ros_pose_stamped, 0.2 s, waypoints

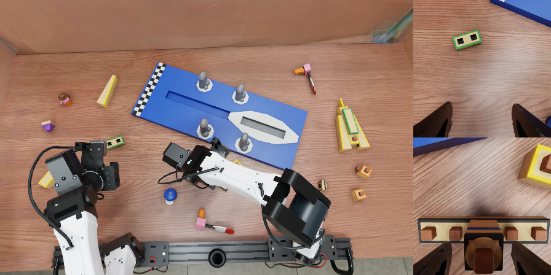R 239 21 64, 22 -16 -96, -59 -81 0, 56. L 234 309 164, 55 1 -83, 1 -100 0, 57. Camera 32 32 909, 36 -1 -93, -4 -100 0
right_pose: {position: {x: 0.2391, y: 0.0211, z: 0.0640}, orientation: {x: 0.942, y: -0.306, z: 0.128, w: 0.041}}
right_gripper: {position: 0.0558}
left_pose: {position: {x: 0.2344, y: 0.3092, z: 0.1636}, orientation: {x: -0.957, y: -0.005, z: -0.289, w: 0.001}}
left_gripper: {position: 0.0569}

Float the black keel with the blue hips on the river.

right_pose: {position: {x: 0.2389, y: 0.0211, z: 0.0639}, orientation: {x: 0.943, y: -0.306, z: 0.128, w: 0.041}}
right_gripper: {position: 0.0514}
left_pose: {position: {x: 0.2343, y: 0.3092, z: 0.1636}, orientation: {x: -0.957, y: -0.005, z: -0.289, w: 0.001}}
left_gripper: {position: 0.0578}
